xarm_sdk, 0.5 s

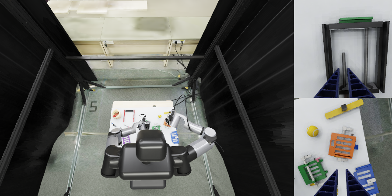R 332 -268 190, 26 -5 -97, -19 -98 0, 16. L 310 22 13, 23 -5 -97, -19 -98 1, 16. Camera 40 -1 1440, 42 -1 -91, -2 -100 1
right.set_servo_cartesian([332.4, -267.6, 189.9, -179.9, -15.1, -10.7])
right.set_gripper_position(131)
left.set_servo_cartesian([310.2, 22.2, 13.1, 179.7, -13.8, -11.0])
left.set_gripper_position(131)

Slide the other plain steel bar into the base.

right.set_servo_cartesian([332.4, -267.8, 190.0, -180.0, -15.2, -10.7])
right.set_gripper_position(129)
left.set_servo_cartesian([307.5, 21.0, 12.8, 179.9, -13.5, -11.0])
left.set_gripper_position(0)
